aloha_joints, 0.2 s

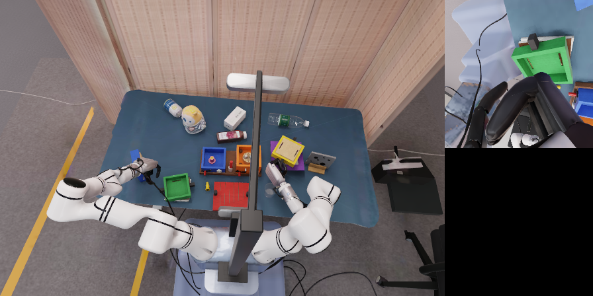R joints 50 -104 -27 -75 -60 99 -105, 420 -233 116, 75 -44 -49, 51 86 0, 14, tips -15 96 116, -32 109 144, -32 73 91, -46 74 76, -62 80 65. L joints -17 -38 -26 -106 -58 -11 138, 290 349 155, -36 -46 -81, 93 -24 -28, 32, tips 17 89 119, 41 118 147, 35 74 84, 48 75 70, 64 78 60. Camera -183 38 1301, 49 1 -87, 4 -100 1
[-0.294, -0.656, -0.455, -1.858, -1.005, -0.187, 2.403, 0.33, 0.017, 0.089, 0.119, 0.041, 0.118, 0.147, 0.035, 0.074, 0.084, 0.048, 0.075, 0.070, 0.064, 0.078, 0.060, 0.880, -1.818, -0.464, -1.310, -1.041, 1.735, -1.830, 0.14, -0.015, 0.096, 0.116, -0.032, 0.109, 0.144, -0.032, 0.073, 0.091, -0.046, 0.074, 0.076, -0.062, 0.080, 0.065]

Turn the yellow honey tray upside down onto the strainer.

[-0.294, -0.656, -0.455, -1.858, -1.005, -0.187, 2.403, 0.42, 0.017, 0.089, 0.119, 0.041, 0.118, 0.147, 0.035, 0.074, 0.084, 0.048, 0.075, 0.070, 0.064, 0.078, 0.060, 0.872, -1.828, -0.465, -1.292, -1.040, 1.731, -1.824, 0.00, -0.015, 0.096, 0.116, -0.032, 0.109, 0.144, -0.032, 0.073, 0.091, -0.046, 0.074, 0.076, -0.062, 0.080, 0.065]
